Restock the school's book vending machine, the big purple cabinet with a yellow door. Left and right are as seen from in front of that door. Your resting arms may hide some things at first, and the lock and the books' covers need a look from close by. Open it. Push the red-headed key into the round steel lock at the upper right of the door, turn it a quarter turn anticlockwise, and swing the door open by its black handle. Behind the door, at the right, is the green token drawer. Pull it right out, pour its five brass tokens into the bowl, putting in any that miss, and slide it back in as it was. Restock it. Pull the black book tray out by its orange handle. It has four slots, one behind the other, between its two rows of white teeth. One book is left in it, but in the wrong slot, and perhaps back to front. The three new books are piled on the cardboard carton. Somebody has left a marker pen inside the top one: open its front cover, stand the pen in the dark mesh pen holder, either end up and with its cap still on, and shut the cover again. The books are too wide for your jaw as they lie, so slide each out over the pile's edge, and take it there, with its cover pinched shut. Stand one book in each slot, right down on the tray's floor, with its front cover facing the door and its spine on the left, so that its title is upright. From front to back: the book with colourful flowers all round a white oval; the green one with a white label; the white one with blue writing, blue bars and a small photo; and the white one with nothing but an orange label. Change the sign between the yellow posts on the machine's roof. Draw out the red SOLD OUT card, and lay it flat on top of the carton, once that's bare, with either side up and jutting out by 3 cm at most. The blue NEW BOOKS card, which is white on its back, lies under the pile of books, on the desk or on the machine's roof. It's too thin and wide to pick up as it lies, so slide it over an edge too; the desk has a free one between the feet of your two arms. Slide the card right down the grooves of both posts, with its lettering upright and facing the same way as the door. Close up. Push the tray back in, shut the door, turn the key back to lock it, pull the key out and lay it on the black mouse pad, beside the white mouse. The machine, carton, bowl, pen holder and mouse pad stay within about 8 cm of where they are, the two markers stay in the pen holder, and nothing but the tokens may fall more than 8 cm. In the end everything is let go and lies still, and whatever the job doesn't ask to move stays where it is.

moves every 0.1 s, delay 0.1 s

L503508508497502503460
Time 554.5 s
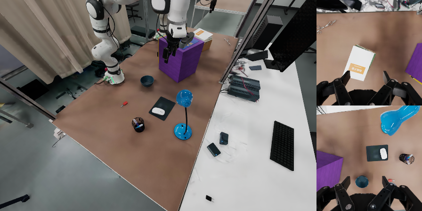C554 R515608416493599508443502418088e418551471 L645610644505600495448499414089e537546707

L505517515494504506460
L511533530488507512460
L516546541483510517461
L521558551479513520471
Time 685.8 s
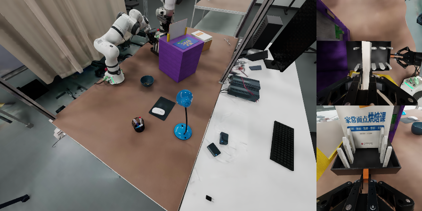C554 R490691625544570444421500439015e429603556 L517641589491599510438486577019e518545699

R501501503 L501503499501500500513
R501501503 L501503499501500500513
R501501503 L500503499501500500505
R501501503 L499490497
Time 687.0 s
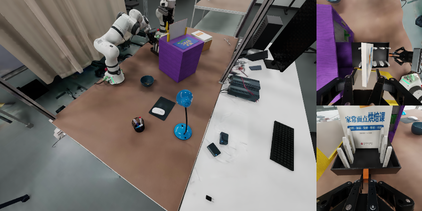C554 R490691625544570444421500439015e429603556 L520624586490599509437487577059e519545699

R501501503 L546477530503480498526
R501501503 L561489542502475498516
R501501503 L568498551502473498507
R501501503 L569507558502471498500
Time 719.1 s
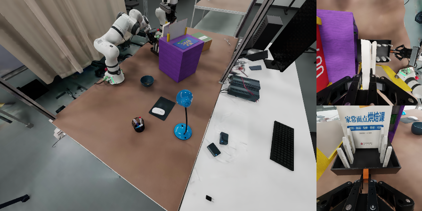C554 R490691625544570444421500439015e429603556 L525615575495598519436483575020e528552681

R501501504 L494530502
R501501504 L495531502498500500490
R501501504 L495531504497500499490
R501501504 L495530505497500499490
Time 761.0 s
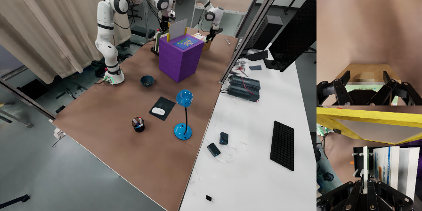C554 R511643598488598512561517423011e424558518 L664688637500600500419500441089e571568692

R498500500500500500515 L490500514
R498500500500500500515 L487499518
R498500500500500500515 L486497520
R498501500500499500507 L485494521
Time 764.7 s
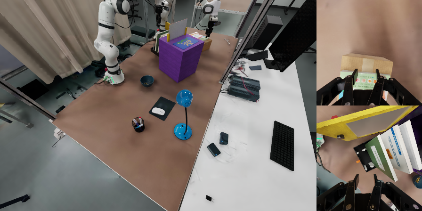C554 R495630613495599491519492402045e422562528 L657675649498598482430485430053e559555703

R470551549488535475500 L447479566474472506500
R476557544489535471500 L443482568474471506500
R481562540490534469500 L441484568475471506500
R489566532491534466500 L441486566475471506500
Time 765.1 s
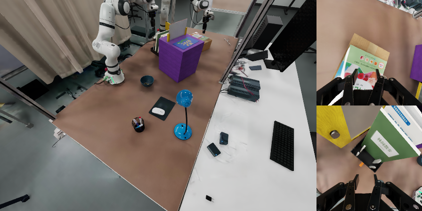C554 R484646626513596474479477405045e416569540 L646670668500588453456458421053e546548713

R495568526491533464500 L441486562474472507500
R503565516493531465500 L443487555473472507500
R508560508494529466500 L447489550472472506500
R511548502495523470500 L451493543471471505500
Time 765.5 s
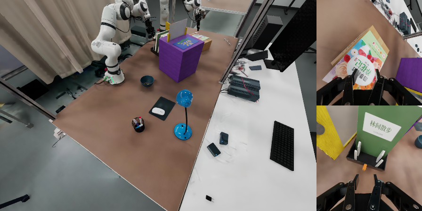C554 R481667632532584457441482421045e411582554 L633668689512574434484435425053e534544719

R513538498497519474500 L454497537471471504500
R510524499498513481500 L457503531471471503500
R508515500499509486500 L460507526472470502500
R504504502499505492500 L465511519475473500500
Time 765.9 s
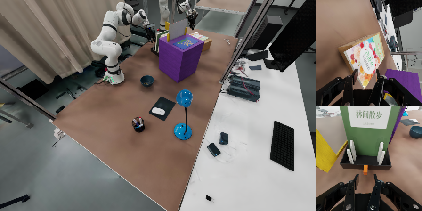C554 R484681630542573446424496435045e409596562 L622670703533554423509417445053e527543724

R502498503500502496500 L469514514478477499500
R500495503 L477513508483484499500
R499495503 L484511505487489499500
R498496502e492501503 L492506501492494500500
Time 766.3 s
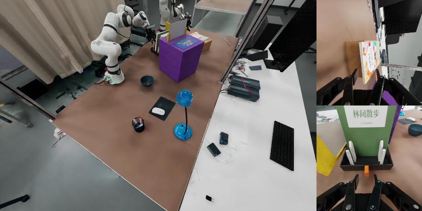C554 R485682631543572445421500438045e410599563 L613674709551540424519408465053e528544727

R497497501e492501503 L496502498494498500500
R495499501 L498499497496500499500
R494502502 L499497496497500499500
R497502501 L499497497497500499500
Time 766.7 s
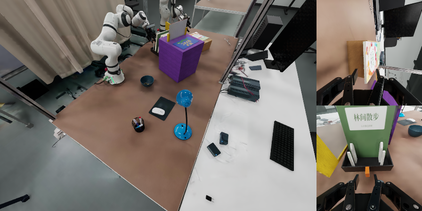C554 R485680631545570445421501438045e408600564 L611676710555537425521407470053e531544729

R500502499 L499497497497501499500
R501501499 L498498497
L498499499
L499500499
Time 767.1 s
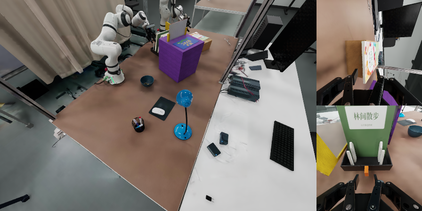C554 R484681631544571444422500438045e407600564 L611675709555534424520406472053e532545729

hold
hold
hold
hold
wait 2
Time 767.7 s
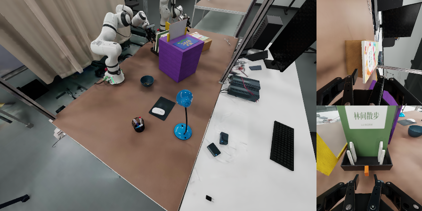C554 R484681631544571445422500438045e407600564 L611675709555534424520406473053e532545729

hold
hold
hold
R503506496 L502507498494500496500
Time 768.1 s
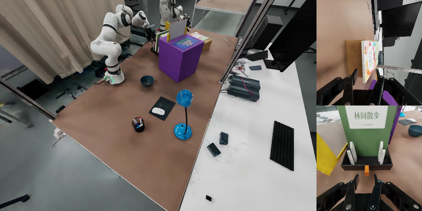C554 R484681631544571445422500438045e408600564 L611675709555534424520406472053e533545729

R506511493 L505513495488500492500
R510516489 L509523495482499488500
R512518487 L513534496479498486500
R512518486 L513537499482498488500
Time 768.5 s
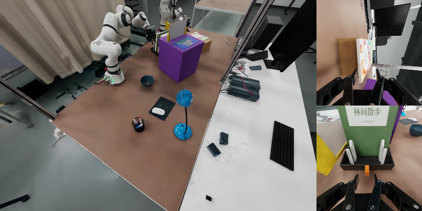C554 R486684630544571445422499437045e408600564 L612674706556518419510402485053e544549733

R512516486 L512538499486499490500
R509512487 L511529499492499494500
R508509489 L510517499496499496500
R506505490 L515507493498498498500
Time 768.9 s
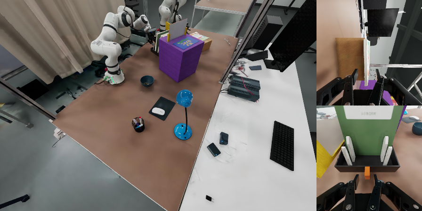C554 R489690627543572445422498437045e409600563 L612683706557502418502400499053e568564741

R506503491 L520500486
R505500493 L523497479
R504497494 L523498474
R503495495 L522499472
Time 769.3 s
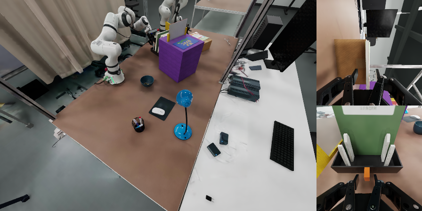C554 R490692625543572445422498437045e410600563 L616684703558499418500400501053e572567741

R502494496 L522500472
R502494496500501497460 L519501476
R502494496500501497460 L516502480503500501500
R502495497500500498460 L511503487503500502500
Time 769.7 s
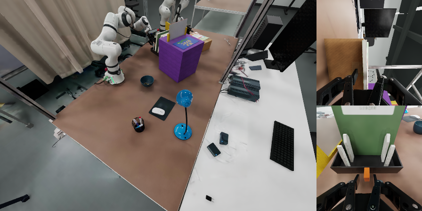C554 R490692625543572445422499438037e410599563 L621683696558497419498400503053e573567738

R502495498499500498467 L508504493503499502500
R501497498499499498477 L507504496503499503460
R502497500499499498484 L506504496503499503460
R502497500499499499484 L506504496503499503460
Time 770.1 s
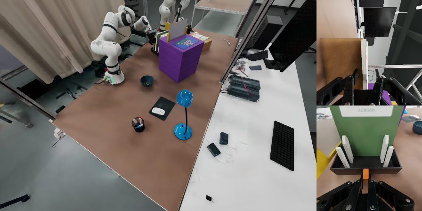C554 R490692624543572445422499438016e410598563 L622683695557496418498400503045e574567737

R502497500500500499484 L506504496503499503461
R502497500 L505502496502499502471
R502497500 L503499496502500502481
R502498500 L501499498501499501488
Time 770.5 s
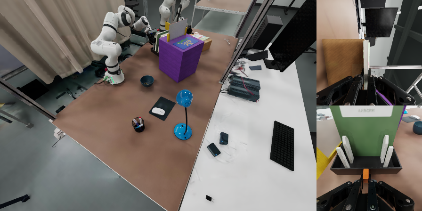C554 R490692624544571445422500438016e409598563 L624684694558499419499400501013e573567736

R502498500 L500499498501499501488
R502498500 L498499499500499500488
R502498500 L498499499
R502498500 L498499500
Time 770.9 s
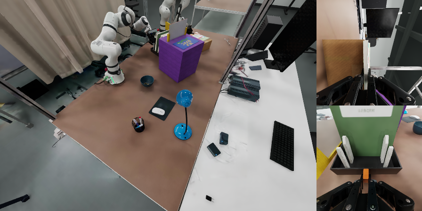C554 R490692624544571445422500438016e409598563 L624684694559500419500400500013e572566735

R502498500
R502498500
R502498500
R502498500
R501498500
R501498500
R501498500
R501498500
R501498501 L498488501
R501498501 L497476502500501499490
R501498501 L495457501499508499490
R501498501 L494441500497515499490
R501498501 L490425492495526500490
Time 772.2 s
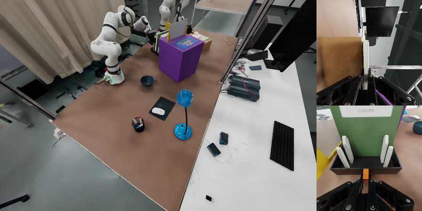C554 R490692624544571445422500438016e409598563 L622680693556500417500400500013e569563735

R501498501 L487416484494534500490
R501498501 L483414472495540500490
R501498501 L480414463495543500490
R501498501 L476420454496545500490
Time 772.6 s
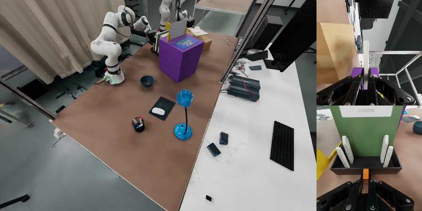C554 R490692624544571445422500438016e409598563 L617660687527496404501400504013e557554731

R501498501 L473425449497546500490
R501498501 L469430448498546499490
R501498501 L468433449499546498490
R501498501 L466436451501545497490
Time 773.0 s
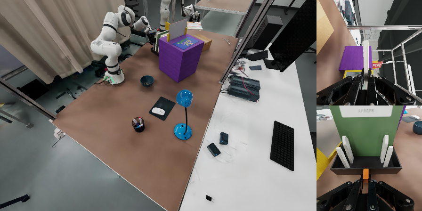C554 R490692624544571445422500438016e409598563 L608640671483495402500400505013e550550725

R501498501 L465437452502545496490
R501498501 L463439453503544494490
R501498501 L462440454504544492490
R501498501 L460441456505543490490
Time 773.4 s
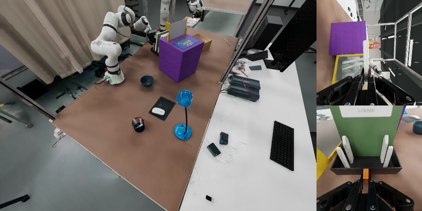C554 R490692624544571445422500438016e409598563 L596624654443500418495400504013e548548718

R501498501 L459442458505542488490
R501498501 L458443459505541486490
R501498501 L457445461505540484490
R501498501 L455446463505539481490
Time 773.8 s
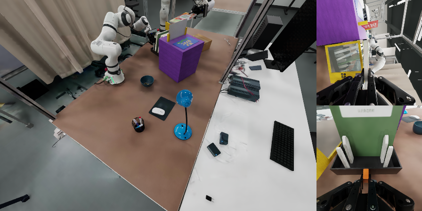C554 R490692624544571445422500438016e409598563 L582609638416514448481402504013e545547711

R501498501 L454447465505539480490
R501498501 L453448467504537478490
R501498501 L452449469503536476490
R501498501 L451451471501534474490
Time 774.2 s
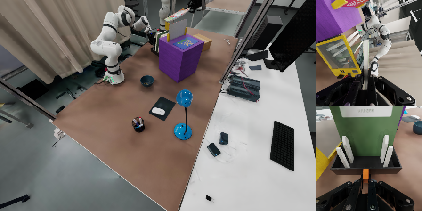C554 R490692624544571445422500438016e409598563 L564596625408536483462409513013e540547705

R501498501 L450453474499533472490
R501498501 L448455477496532471490
R501498501 L446457480494530470490
R501498501 L444460484491528469490
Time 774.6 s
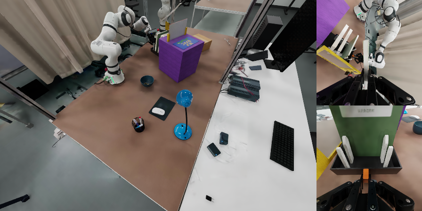C554 R490692624544571445422500438016e409598563 L545585615423563511443424532013e533546701

R501498501 L443464487489526469490
R501498501 L444473490484523468490
R501498501 L444480491480522468490
R501498501 L452493495478519470490
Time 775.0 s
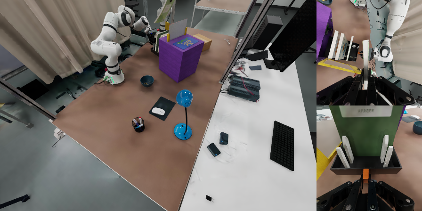C554 R490692624544571445422500438016e409598563 L523575611452585520435450557013e522544703

R501498501 L458504498477517471490
R501498501 L473519500481512477490
R501498501 L486530500485508481490
R501498501 L498541497493505486490
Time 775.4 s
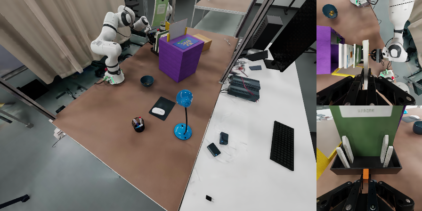C554 R490692624544571445422500438016e409598563 L505576610479598506437482575013e505544714

R501498501 L503547493499503489490
R501498501 L504550490504502492490
R501498501 L502549487507501494490
R501498501 L500546485508500495490
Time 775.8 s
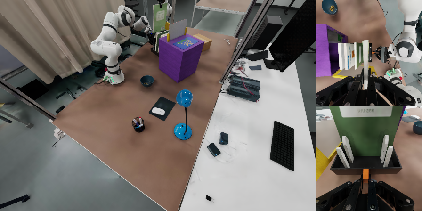C554 R490692624544571445422500438016e409598563 L503588610490599505438490578013e497546721

R501498501 L498543483508499496490
R501498501 L497541482508499496490
R501498501 L497540481508499496490
R501498501 L498532483507499497490
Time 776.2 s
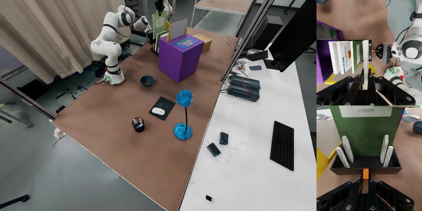C554 R490692624544571445422500438016e409598563 L500605608498599515438487577013e499545717

R501498501 L499524484505499498490
R501498501 L502511486503498500490
R501498501 L504502487
R501498501 L505496489
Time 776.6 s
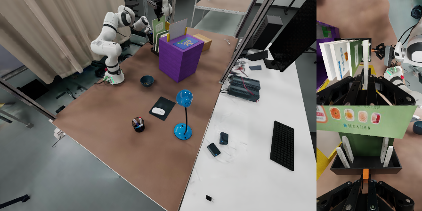C554 R490692624544571445422500438016e409598563 L498614607500598520438484577013e503544712

R501498501 L505493489
R501498501 L505492490
R501498501 L505492490
R501498501 L503493490
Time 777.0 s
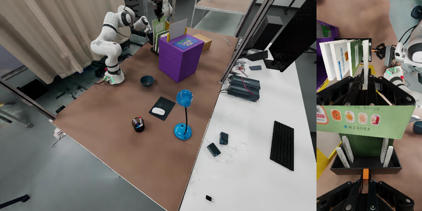C554 R490692624544571445422500438016e409598563 L499614606500598520437484576013e504544711

R501498501 L502495493
R501498501 L501497496
R501498501
R501498501
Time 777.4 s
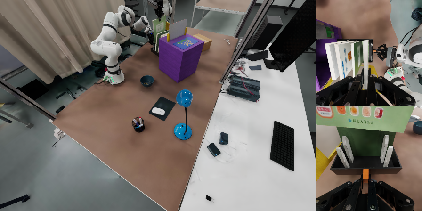C554 R490692624544571445422500438016e409598563 L500613603499598519436485576013e506544709

R501498501 L499499504
R501498501 L499499504
R501498501 L499499505
R501498501 L500499504
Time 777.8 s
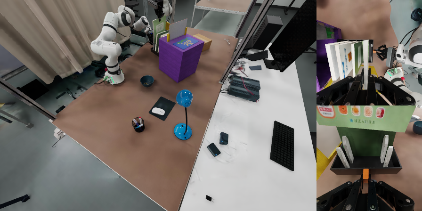C554 R490692624544571445422500438016e409598563 L500613603499598520437484576013e506544708

R501498501 L500499504
R501498501 L500499503
R501498501 L500499502
R501498501
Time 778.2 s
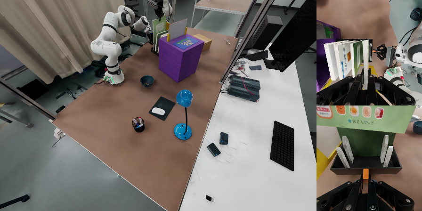C554 R490692624544571445422500438016e409598563 L500613603499598520437483576013e506544708

R501498501
R501498501
R501498501
R501498501
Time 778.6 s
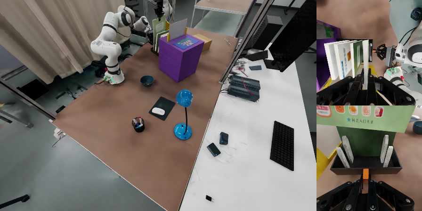C554 R490692624544571445422500438016e409598563 L500612604499598520437484576013e506544708

R501498501
R501498501 L501502500
R501498501 L501509502
R501498501 L500515503
R501498501 L500522504
R501498501 L499525503
R501498501 L499527501
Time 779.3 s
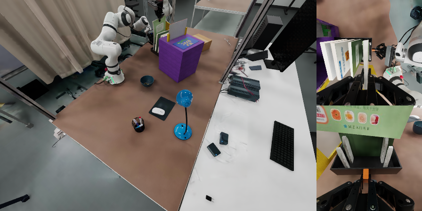C554 R490692624544571445422500438016e409598563 L500615605500597522436482575013e506544709

R501498501 L499528500497501500490
R501498501 L498528500497501501490
R501498501 L498527500496501501490
R501498501 L498527500496501501490
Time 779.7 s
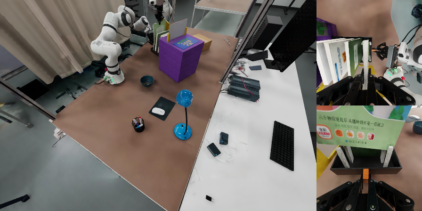C554 R490692624544571445422500438016e409598563 L500623607501597523436483575013e505544709

R501498501 L497526500496501502490
R501498501 L494523498497501502490
R501498501 L491519495497501502490
R501498501 L489516492497501502490
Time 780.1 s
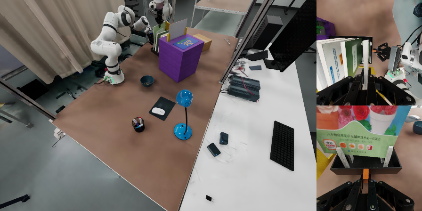C554 R490692624544571445422500438016e409598563 L500629608501597523436483575013e504544710

R501498501 L487515489496500503490
R501498501 L490515491496500504490
R501498501 L494516494495499505490
R501498501 L497516497495499506490
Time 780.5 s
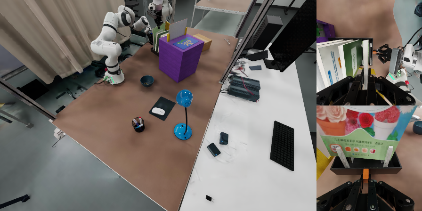C554 R490692624544571445422500438016e409598563 L498632607501598521437484576013e504544710

R501498501 L501516500495500506490
R501498501 L504513501495500506490
R501498501 L506510501494501505490
R501498501 L506508500494501505490
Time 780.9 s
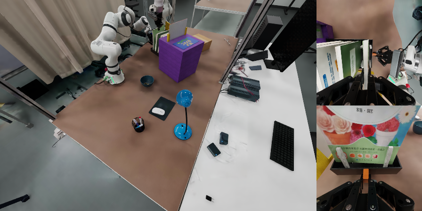C554 R490692624544571445422500438016e409598563 L498636608497598520436483575013e504544711

R501498501 L505508500494501504490
R501498501 L505508500494501504490
R501498501 L505508499494501504490
R501498501 L505508499495501504490
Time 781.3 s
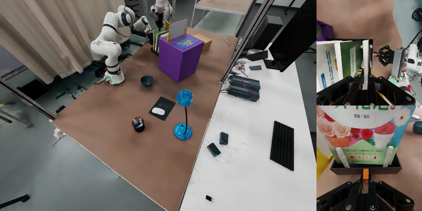C554 R490692624544571445422500438016e409598563 L500638609495598519437483576013e502544713

R501498501 L505507499495501504490
R501498501 L505508499495501504490
R501498501 L506508499494501504490
R501498501 L505508499494501504490
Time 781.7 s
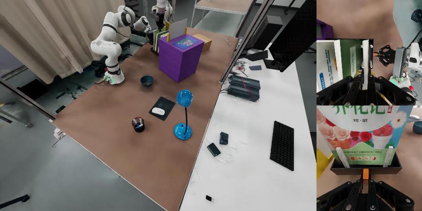C554 R490692624544571445422500438016e409598563 L501640609493598517437482576013e502545714

R501498501 L505507499495501503490
R501498501 L503505499495501503490
R501498501 L502503498496501502490
R501498501 L501502498496500502490
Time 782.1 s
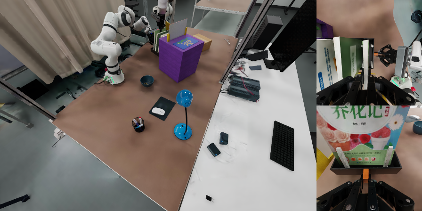C554 R490692624544571445422500438016e409598563 L503641610492598516438482576013e501545715

R501498501 L500502497496500502490
R501498501 L500502497496500502490
R501498501 L500502497496500502490
R501498501 L501502498496501502490
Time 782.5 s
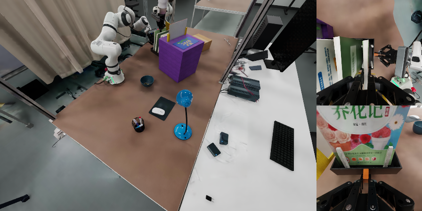C554 R490692624544571445422500438016e409598563 L503641610491598515438483576013e501545716

R501498501 L501501498497501501490
R501498501 L501500497
R501498501 L501500497
R501498501 L501500497
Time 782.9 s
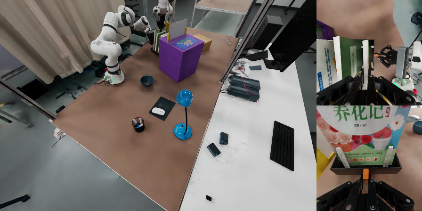C554 R490692624544571445422500438016e409598563 L503641610490599513438484577013e500545717

R501498501 L501500497
R501498501 L501500498
R501498501
R501498501 L500500499500500500514
